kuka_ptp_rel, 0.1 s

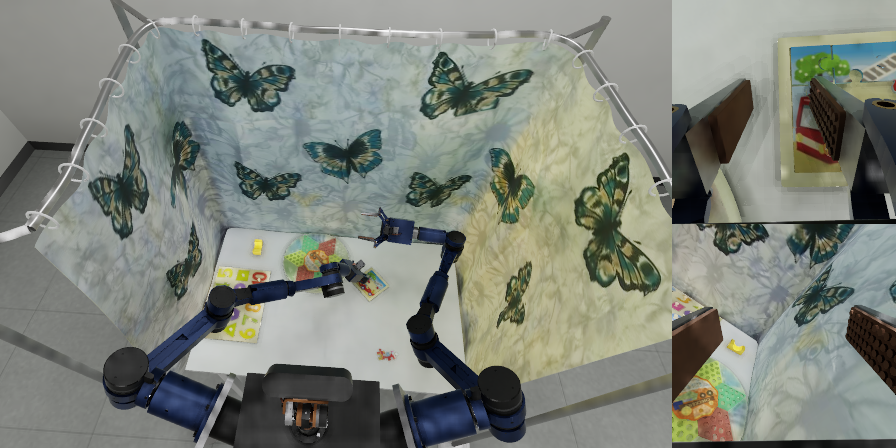R joints 159 -114 -57 24 108 -143, 586 -105 325, 11 99 -1, 75 -7 66, 75. L joints 9 110 -32 -73 38 -27, 561 -137 23, 40 -40 -83, -75 -66 -4, 38. Camera -146 -44 1390, 57 2 -82, 6 -100 2

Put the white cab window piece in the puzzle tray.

R: GRIP(75.3)
L: PTP_REL {A1 0.21, A2 -0.90, A3 -2.15, A4 1.60, A5 0.26, A6 -1.90}
L: GRIP(38.7)
